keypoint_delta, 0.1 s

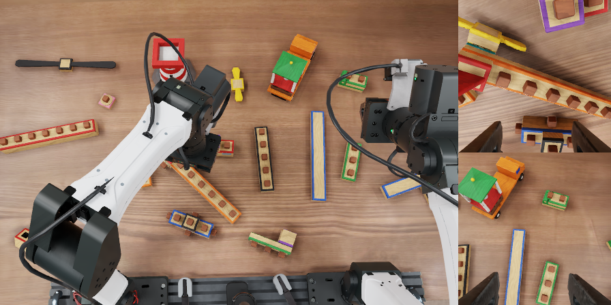R 269 622 287, -2 77 63, 100 1 1, 48. L -67 761 234, -2 100 -5, 96 0 -28, 49. Camera 885, 1 95 31, 100 -1 0

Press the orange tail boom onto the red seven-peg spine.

R500501498497499502506497502 L515492481484502483505498540
